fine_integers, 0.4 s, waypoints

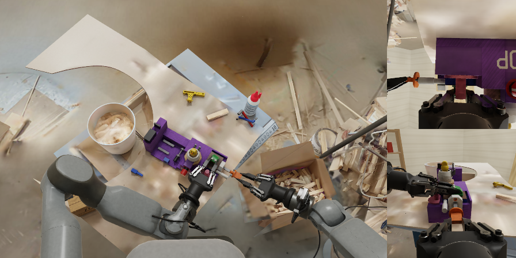R 398 -227 51, 51 80 -32, 85 -53 1, 22. L 457 -137 74, 84 -51 -19, 52 85 1, 22. Camera 70 -43 1113, 44 -2 -90, -3 -100 1
39779,-22668,5137,-19063,-10616,-13753,2173,45709,-13661,7393,4892,17052,-3923,2176

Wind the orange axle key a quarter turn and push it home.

40265,-21958,5249,-19043,-10636,-13764,0,45722,-13656,7395,4908,17034,-3937,0
